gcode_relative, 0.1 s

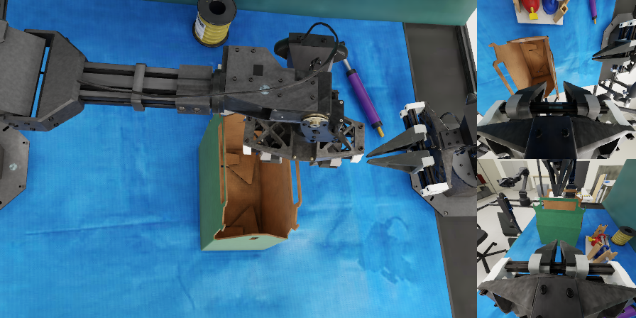R -30 -205 209, -11 96 -27, 99 12 0, 2. L -51 -41 275, 2 -24 -97, -14 -96 24, 35. Camera -249 189 892, 29 -22 -93, -5 -98 21

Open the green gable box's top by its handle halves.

T1 G91 G1 X-0.9 Y3.7 Z6.1 A-0.1 B0.1 C0.1 S0.9
T2 G91 G1 X0.3 Y7.2 Z0.0 A-1.7 B-3.2 C-6.4 S26.3
